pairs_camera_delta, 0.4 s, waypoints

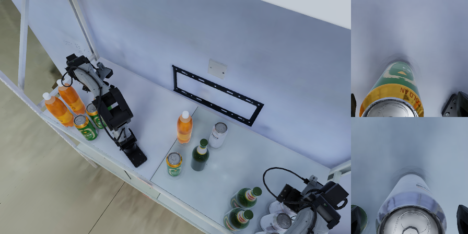R 438 315 819, 19 24 95, 78 55 -29, 91. L -337 -116 1049, 14 25 96, 91 34 -22, 92. Camera 1029, 0 -49 -87

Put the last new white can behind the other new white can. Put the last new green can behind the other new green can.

R: position x=-42 y=-97 z=+1 rotation rx=+3.4 ry=+4.2 rz=+1.4 grip=+1 | L: position x=+142 y=+27 z=-30 rotation rx=+4.5 ry=+14.1 rz=+11.8 grip=-1
